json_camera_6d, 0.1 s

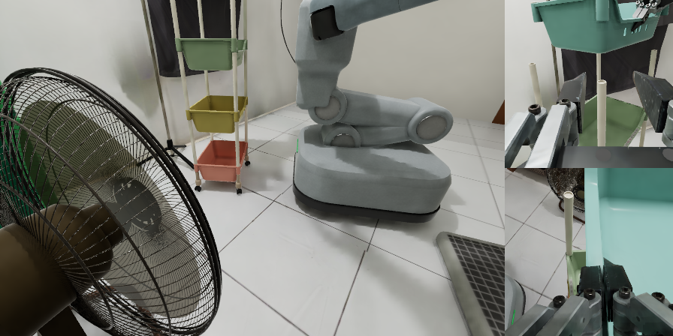R -63 -788 761, -25 93 -27, -97 -23 9, 3. L 5 -636 526, -49 -45 75, 87 -24 43, 40. Camera 657, 0 -87 -50
{"right": {"position": [-0.063, -0.788, 0.761], "rotation": [-0.021, -0.281, -0.960, -0.969, -0.231, 0.089], "gripper": 0.003}, "left": {"position": [0.005, -0.636, 0.526], "rotation": [0.008, -0.860, -0.511, 0.871, -0.244, 0.426], "gripper": 0.040}}

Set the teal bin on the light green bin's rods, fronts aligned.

{"right": {"position": [-0.058, -0.763, 0.738], "rotation": [0.048, -0.274, -0.960, -0.979, -0.206, 0.010], "gripper": 0.000}, "left": {"position": [0.005, -0.636, 0.526], "rotation": [0.009, -0.859, -0.511, 0.872, -0.244, 0.425], "gripper": 0.040}}
